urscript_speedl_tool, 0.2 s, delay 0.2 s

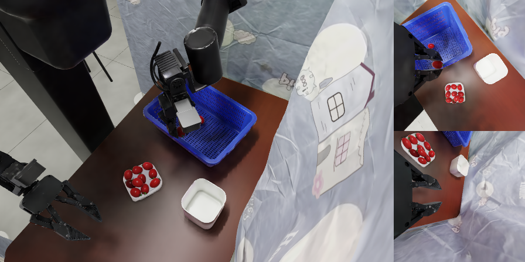R -255 619 146, 68 63 -37, -38 -12 -92, 40. L -51 637 440, 4 100 1, -92 4 -39, 26. Camera 803, 0 82 57, 100 0 0

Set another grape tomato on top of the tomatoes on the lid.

speedl(in_tool([0.000, 0.000, 0.000, 0.00, 0.00, 0.00]), a=5) # right
rq_move(157) # right
speedl(in_tool([0.019, 0.274, 0.075, -0.08, 0.08, -0.27]), a=5) # left
rq_move(199) # left
